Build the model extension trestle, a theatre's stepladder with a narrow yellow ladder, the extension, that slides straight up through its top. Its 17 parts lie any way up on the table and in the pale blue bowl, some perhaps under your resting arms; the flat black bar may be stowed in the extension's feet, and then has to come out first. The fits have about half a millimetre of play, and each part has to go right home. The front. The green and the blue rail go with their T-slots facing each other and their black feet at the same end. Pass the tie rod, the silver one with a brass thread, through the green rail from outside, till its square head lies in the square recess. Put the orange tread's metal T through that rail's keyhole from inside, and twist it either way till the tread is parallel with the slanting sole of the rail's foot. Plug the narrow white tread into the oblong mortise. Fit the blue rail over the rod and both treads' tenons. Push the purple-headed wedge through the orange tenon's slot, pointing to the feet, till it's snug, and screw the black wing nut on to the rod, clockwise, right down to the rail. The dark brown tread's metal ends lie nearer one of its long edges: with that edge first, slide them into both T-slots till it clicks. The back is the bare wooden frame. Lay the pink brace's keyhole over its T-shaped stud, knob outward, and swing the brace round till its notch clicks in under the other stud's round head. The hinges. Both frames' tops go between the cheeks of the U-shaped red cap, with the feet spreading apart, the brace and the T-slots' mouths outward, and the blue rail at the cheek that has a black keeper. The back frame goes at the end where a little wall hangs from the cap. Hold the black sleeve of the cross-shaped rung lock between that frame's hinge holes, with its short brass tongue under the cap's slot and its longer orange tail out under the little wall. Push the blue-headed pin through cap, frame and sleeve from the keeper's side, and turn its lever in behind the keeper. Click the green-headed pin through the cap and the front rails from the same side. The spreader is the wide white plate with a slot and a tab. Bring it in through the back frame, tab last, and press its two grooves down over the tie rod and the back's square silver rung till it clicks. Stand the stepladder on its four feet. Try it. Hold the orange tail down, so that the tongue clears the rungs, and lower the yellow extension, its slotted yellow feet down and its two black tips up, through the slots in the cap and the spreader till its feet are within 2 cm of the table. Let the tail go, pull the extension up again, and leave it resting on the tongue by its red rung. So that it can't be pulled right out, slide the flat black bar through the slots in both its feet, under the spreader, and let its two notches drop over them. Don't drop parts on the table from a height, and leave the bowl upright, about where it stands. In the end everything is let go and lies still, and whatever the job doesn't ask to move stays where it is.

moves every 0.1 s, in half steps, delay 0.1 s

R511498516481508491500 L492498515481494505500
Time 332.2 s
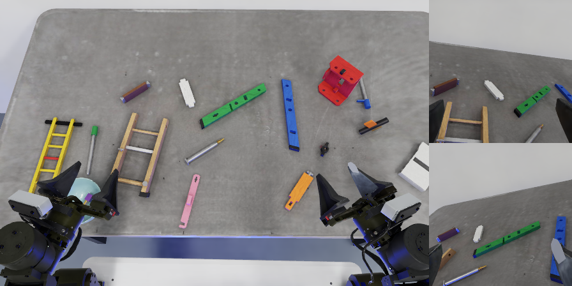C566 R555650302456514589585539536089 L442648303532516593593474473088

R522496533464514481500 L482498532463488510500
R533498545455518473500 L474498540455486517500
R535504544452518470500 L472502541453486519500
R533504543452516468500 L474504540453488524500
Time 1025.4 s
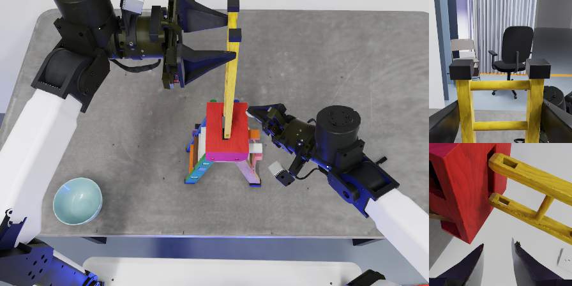C566 R517640331432535564454411499022 L505587328600500501501497400061

L490490478510508497490
L490496478510508497490
L493500483508506498490
L494500487508504498490
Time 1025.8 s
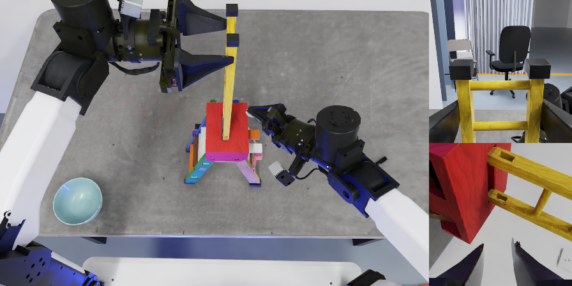C566 R517640331432535564454411499022 L505588327600500500500499400061

L494502487508504498490
L496498487506504498490
L496496487506504498490
L494498487508504498490
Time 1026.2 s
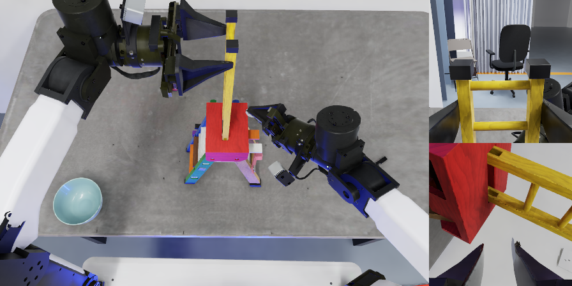C566 R517640331432535564454411499022 L505591327600500500500499400061

L494496487506504498490
L494490487506504498490
L494486487505504496490
L494486487505504496490
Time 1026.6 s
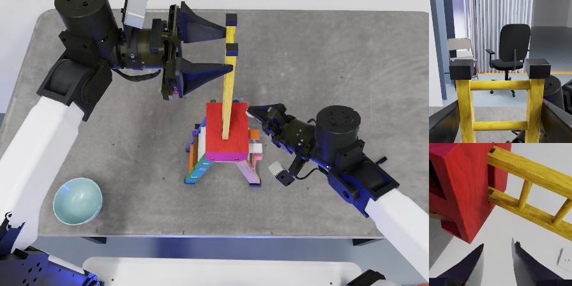C566 R517640331432535564454411499022 L505592327600500500500499400061

L494486487508504498490
L496486487508504498490
L496486487506504498490
L496484487506504498490
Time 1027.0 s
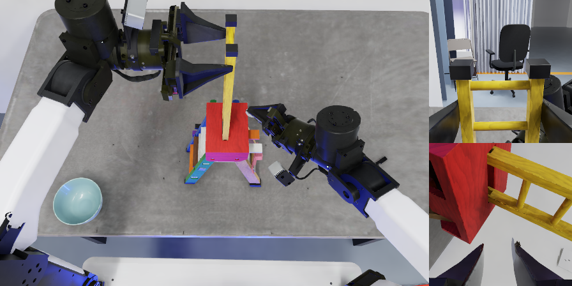C566 R517640331432535564454411499022 L505592327600500500500499400061

L494484487506504498490
L494484487506504498490
L494484487506504498490
L494484487506504498490
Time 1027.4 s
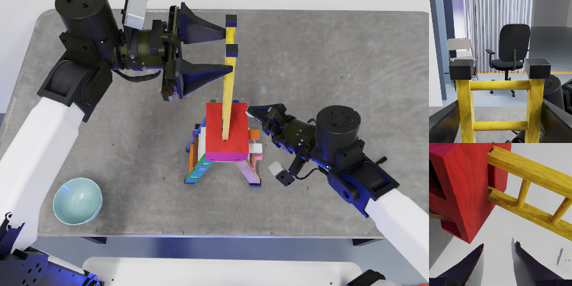C566 R517640331432535564454411499022 L505592327600500500500499400061

L494484487505504496490
L495484489505504496490
L497484488506504498490
L494484487508504498490
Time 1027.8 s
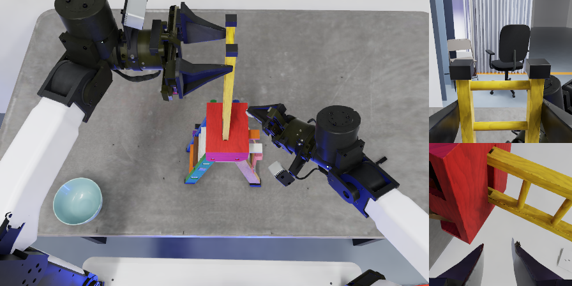C566 R517640331432535564454411499022 L504592327600500499499499400061

L494486487506504498490
L495486489506504498490
L497486488506504498490
L497486488506504498490
L494486487506504498490
L495484489506504498490
L495484489505504496490
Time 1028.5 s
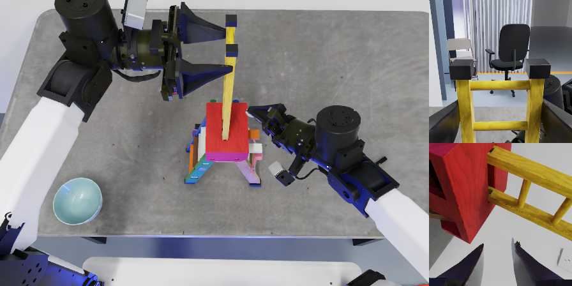C566 R517640331432535564454411499022 L505592327600500499499499400061

L495486489505504496490
L495486489506504498490
L496486487506504498490
L496486487506504498490
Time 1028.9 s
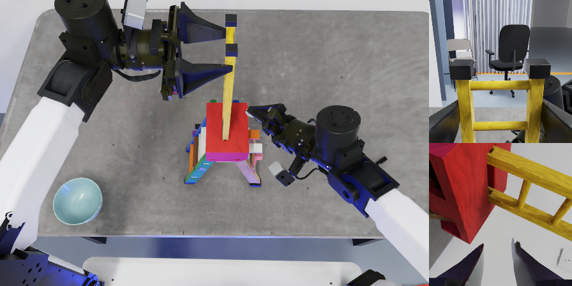C566 R517640331432535564454411499022 L504592327600500499499499400061

L497484488506504498490
L497484488506504498490
R502508499480504501500 L497494488506504498490
R504516501459508503500 L497506488506504498490
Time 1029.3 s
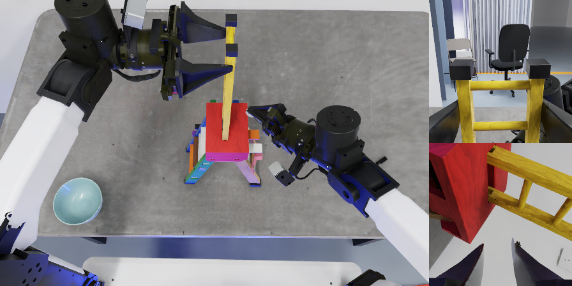C566 R517640332432538563454411505022 L505593327600500499499499400061

R508524498445512505500 L495512489506504498490
R509530493441512506500 L494510487507504496490
R510528491440514506510 L496508487507504496490
R509526489441516506510 L496506487508504498490
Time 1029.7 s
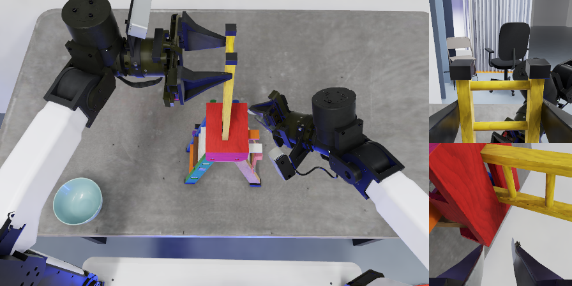C566 R519644332436556553459418539028 L505598327600500499499499400061

R511524487441518504512 L496508487508504498490
R512522484441518504507 L497510488508504498490
R514520484441520504508 L497510488508504498490
R514520482441520504505 L495508489508504498490
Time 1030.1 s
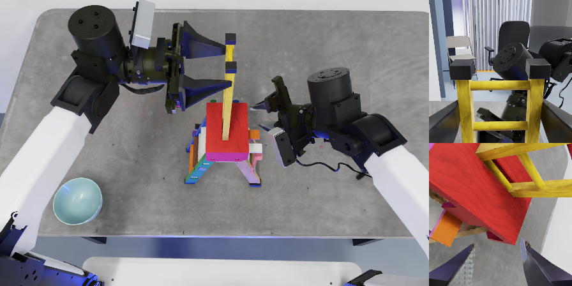C566 R521647331441571538468436569040 L505603327600501499499498400061

R513518480442522501500 L494496487507504496490
R513518478442524501500 L496488487507504496490
R513516478444524501500 L497482488508504498490
R513516478444526501500 L495482489508504498490
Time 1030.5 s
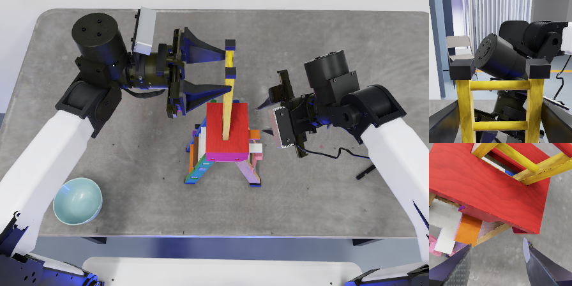C566 R523649329445580524479459589041 L505604327600500499499499400061

R509516479444526501500 L495484489508504498490
R506518478444526501500 L495484489508504498490
R499528480450524499500 L497484488508504498490
R491534482458522499500 L497484488508504498490
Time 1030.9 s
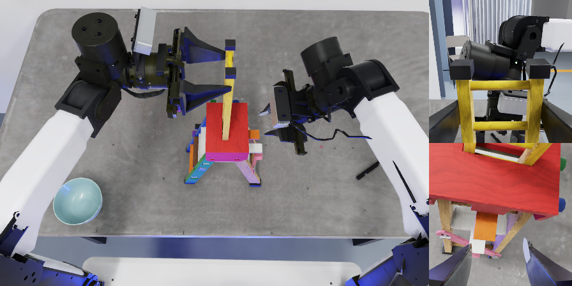C566 R525652327449586507495489599041 L505604327600500499499499400061

R490522486475512501500 L495484489508504498490
R493508490488504501500 L495484489507504496490
R494500493494498502500 L495484489507504496490
R494500493 L495482489508502498490
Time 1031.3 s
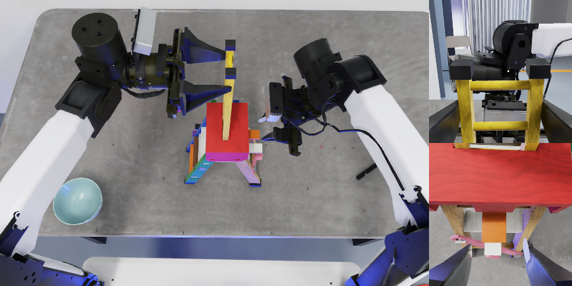C566 R524655326450587502501499600041 L505604327600500499499499400061

R496500493 L497482488506502498490
R495500491 L497484488506504498490
R496500493 L497482488506504498490
R494500493 L495482489506504498490
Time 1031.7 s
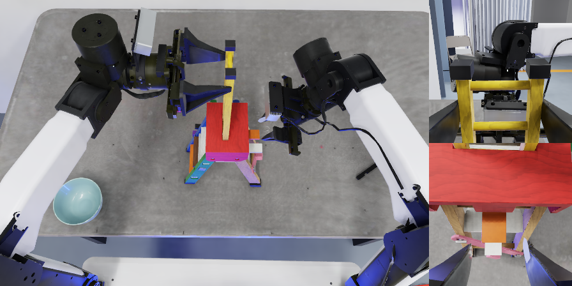C566 R524655326450587501501499600041 L505604327600500499499499400061

R494500493 L495482489506504498490
R494500493 L495484489505504496490
R496500493 L495484491505504496490
R496500493 L495484491508504498490
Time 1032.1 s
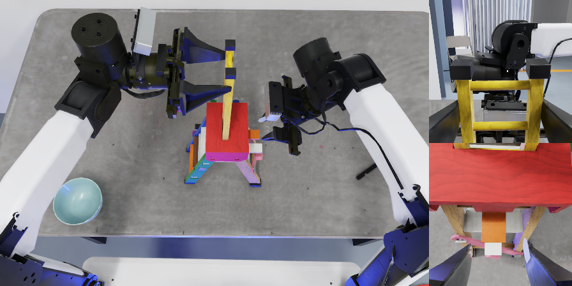C566 R524655326450587501501499600041 L505604327600500499499499400061

R496500495 L495484489508504498490
R496500495 L497486488506504498490
R496500495 L497484490506504498490
R496500495 L495484491506504498490
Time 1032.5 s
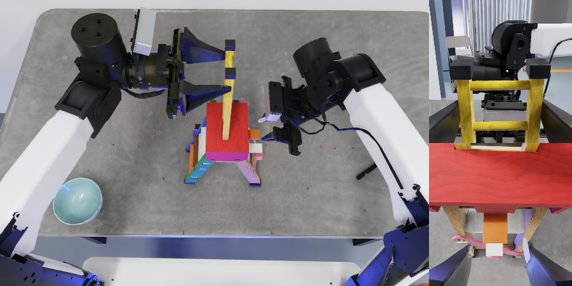C566 R524655326450587501501499600041 L505604327600500499499499400061

R496500495 L495484489506504498490
R496500495 L497484488506504498490
R496500495 L497484488506504498490
R497500497 L495484491505504496490
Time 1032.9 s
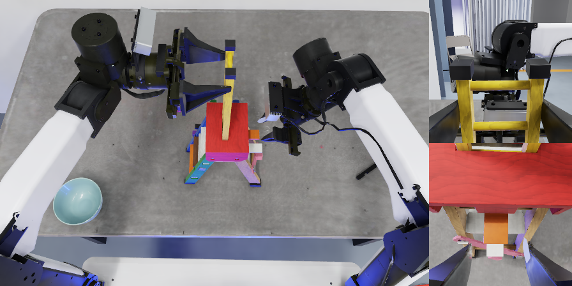C566 R524655326450586500500500600041 L505604327600500499499499400061

L495484491505504496490
L495484491508504498490
L495486491506504498490
L495488491506504498490
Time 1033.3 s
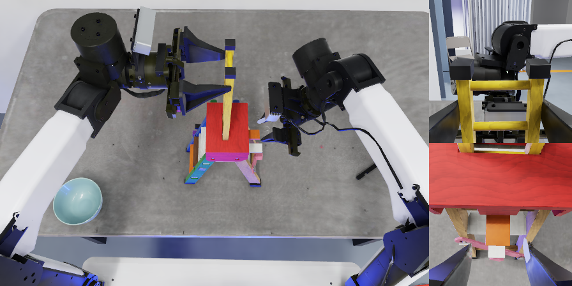C566 R524655326450586500500500600041 L505604327600500499499499400061

L497486490506504498490
L497484490506504498490
R492514500 L495484491506504498490
R484528500500502500500 L495484489506504498490
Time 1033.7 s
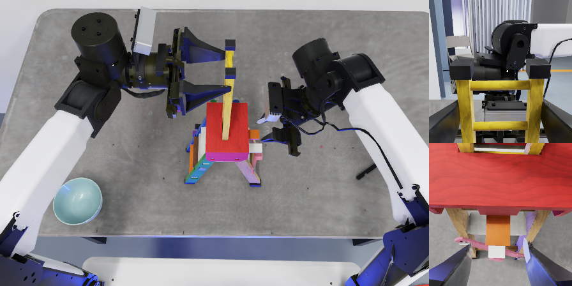C566 R523657325450586499499501600041 L505604327600500499499499400061

R484530502 L495484489507504496490
R487522506 L497484488507504496490
R495510505 L495484491506502498490
R499504502 L495486489506502498490
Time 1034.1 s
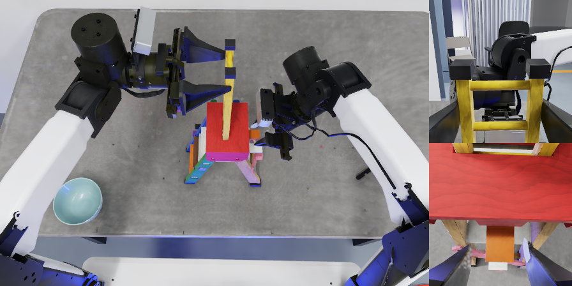C566 R520660325449586499499501600041 L505604327600500499499499400061

R503500503502502499460 L497486488506504498490
R502500501502502499460 L497482488508504498490
R502500501502502499473 L497484488508504498490
R502500501502502499480 L497484488506504498490
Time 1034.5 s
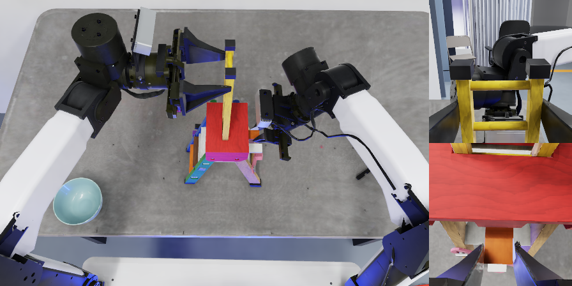C566 R520660325449586500499500600022 L505604327600500499499499400061

R502500501499502498480 L495484489506504498490
R502500501499502498480 L495484489508504498490
R501506502500502515490 L495482489507504496490
R501512502500502529490 L495482491505504496490
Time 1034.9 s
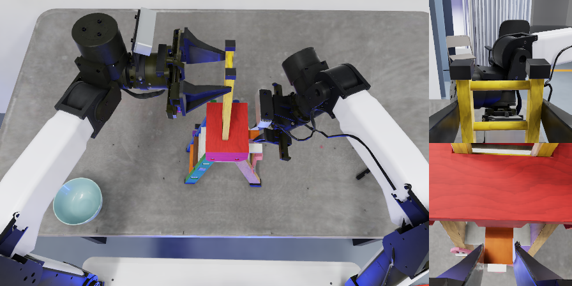C566 R520661325444583500500500600022 L505604326600500499499500400061

R499514502501502539490 L495484491506504498490
R497514503501500539490 L495484491506502498490
R495514504501500539490 L497486490506502498490
R495514504501502539490 L495484491506504498490
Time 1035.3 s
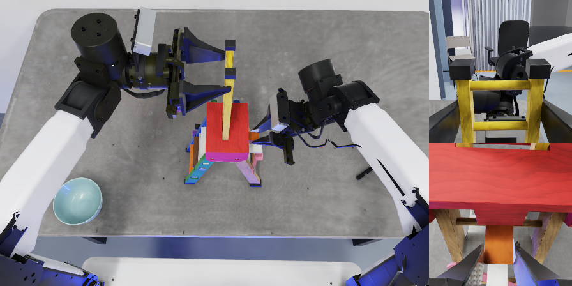C566 R519664325424565499499500600022 L505604326600500499499499400061

R495514504502502539490 L495484489506504498490
R493512504501502539490 L495484491506504498490
R493512504499502540490 L495484491506504498490
R493512504499502540490 L495484491505504496490
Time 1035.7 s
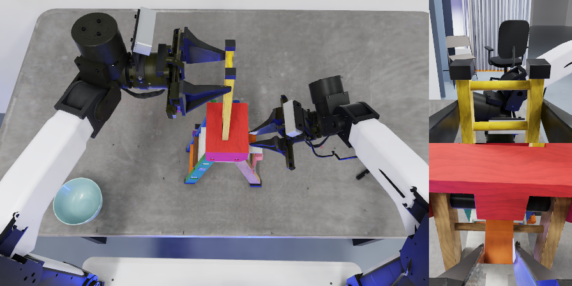C566 R517666325411546500499499600022 L505604327600500499499499400061

R495506504498502523490 L495484491505502496490
R495506504498502523490 L495486491508502498490
R493510504500504529490 L495486491508502498490
R495506504498502523490 L497486488506504498490
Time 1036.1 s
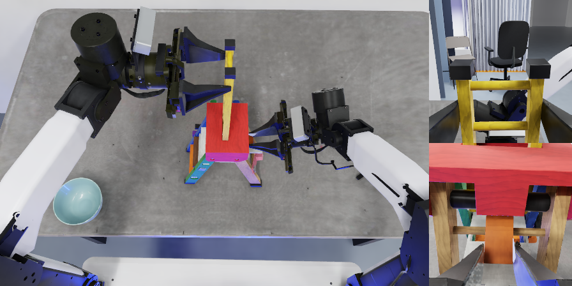C566 R516667325404527500499499600022 L505604326600500499499499400061

R495506504498502523490 L497486488506504498490
R493508504498504530490 L497486490506504498490
R495504504498504523490 L497486490506504498490
R499502504496504509490 L495484491508502498490
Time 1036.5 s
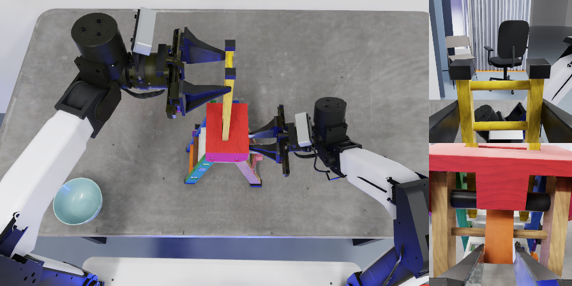C566 R514668325401511499499499600022 L505604326600500499499499400061

R501502504 L495484491508502498490
R501502504 L495484491506502498490
R501502504 L495484491506504498490
R501502504 L497484490505504496490
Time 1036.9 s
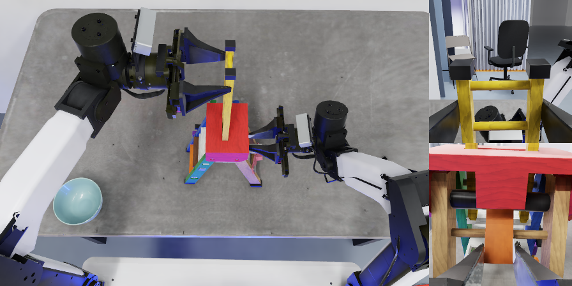C566 R514668325401510499499500600022 L505604326600501499499499400061

R501502504 L495484491507502496490
R501502504 L495484491508502498490
R501504504 L497484490506504498490
R501504504 L497484490506504498490
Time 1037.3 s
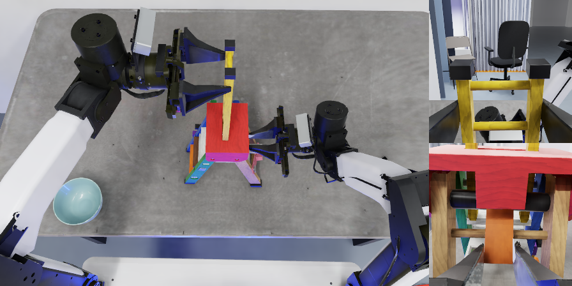C566 R514668325401510499499500600022 L505604326600500499499499400061

R501502504 L497484490508504498490
R501502504 L495484491506502498490
R501502504 L495484491506502498490
R501502504 L495484491506504498490
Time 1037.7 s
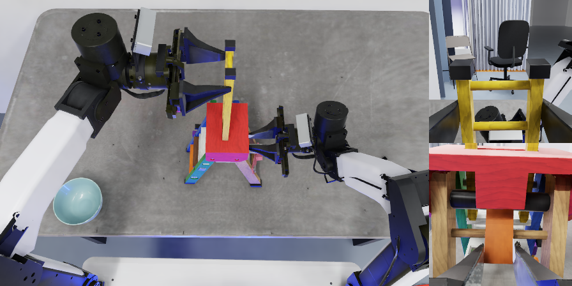C566 R514668325401510499499500600022 L505604326600500499499499400061

R501502504 L497484490508504498490
L495484491507502496490
L495484491507502496490
L495484491506504498490
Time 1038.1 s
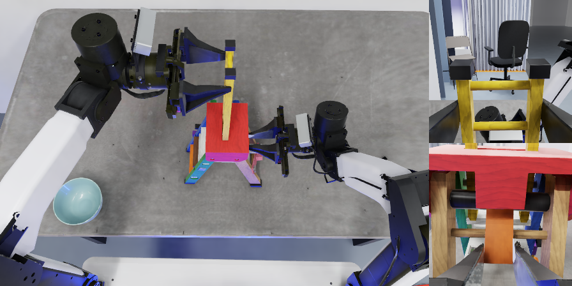C566 R514668325401510499499500600022 L505604326600500499499499400061

L497484490506504498490
L497484490506504498490
L497484490506502498490
L497484490506502498490
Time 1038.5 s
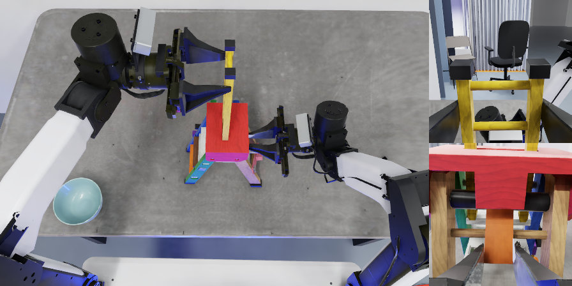C566 R514668325401510500500500600022 L505604327600500499499499400061

L495484491506504498490
L495482489508504498490
L495482489507504496490
L495484489507504496490
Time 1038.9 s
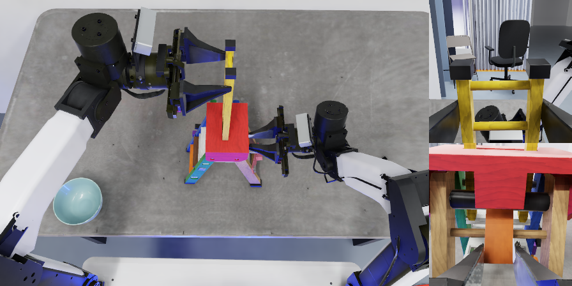C566 R514668325401510500500500600022 L505604327600500499499499400061

L495484489508504498490
L497484490506504498490
L497484488506504498490
L497482488506504498490
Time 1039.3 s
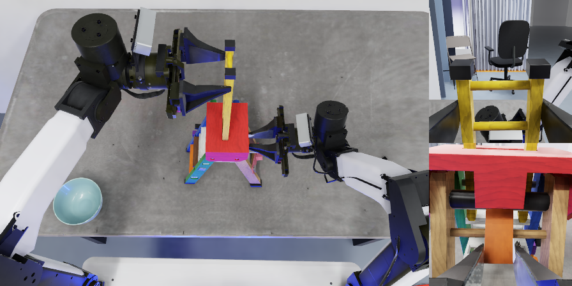C566 R514668325401510500500500600022 L505604327600500499499499400061

L495484491506504498490
L495484491506504498490
L497484490505504496490
L495484491505504496490
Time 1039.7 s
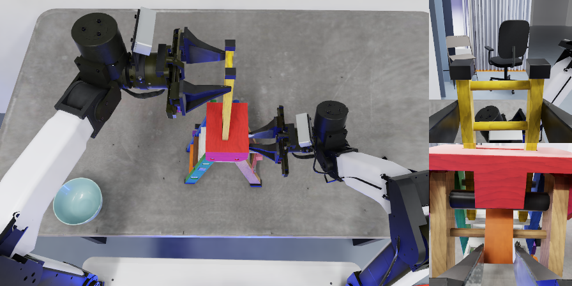C566 R514668325401510500500500600022 L505604327600500499499500400061

L495484491508504498490
L497486488506504498490
L497486488506504498490
L497486490506504498490
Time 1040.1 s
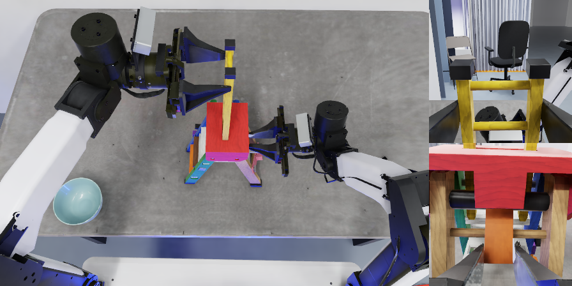C566 R514668326401510500500500600022 L505604327600500499499499400061

L497486490506502498490
L495494489506502498490
L495502489505504496490
L495508491507504496490
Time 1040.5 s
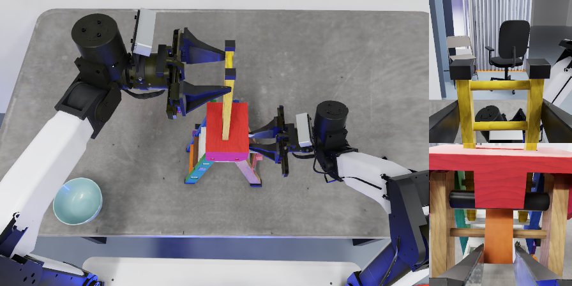C566 R514668326401510500500500600022 L505606326600500499499500400061

L497508490508504498490
L497506488508504498490
L495506489508504498490
L495504489507504496490
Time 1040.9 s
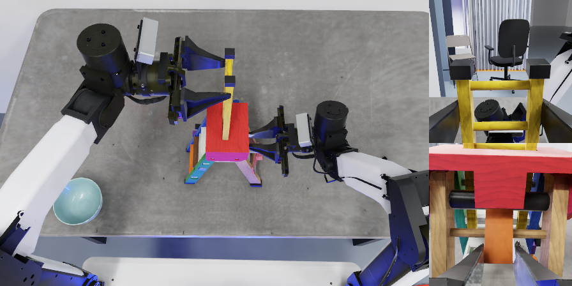C566 R514668326401510500500500600022 L505610327600500499499499400061

L495504489507504496490
L495502491508504498490
L497504490508504498490
L497504490506504498490
